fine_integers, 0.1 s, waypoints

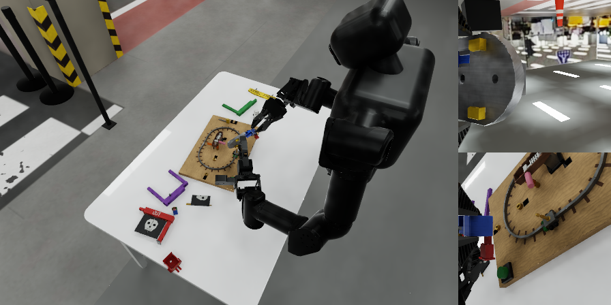R 373 -49 198, 42 52 -74, -89 40 -22, 21. L 397 30 196, 55 -80 24, -17 18 97, 76. Camera 49 745 1082, 31 -55 -78, -87 -50 0
37259,-4949,19823,-13964,19840,2478,2096,39682,2953,19613,12924,3806,5421,7609

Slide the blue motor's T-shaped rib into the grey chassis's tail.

37281,-4840,19837,-14011,19805,2465,0,39654,3008,19653,12907,3821,5434,3517
